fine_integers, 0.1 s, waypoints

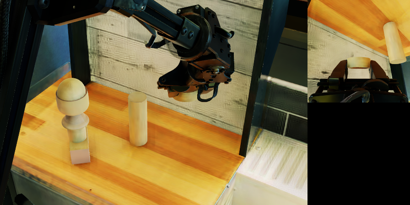R 422 40 108, 47 47 -74, -70 71 1, 40. Camera -100 -238 524, 67 43 -61, 54 -84 0
42226,4004,10778,-9216,22578,3643,3994

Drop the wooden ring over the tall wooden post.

38587,10226,13731,-9230,23980,2695,3324
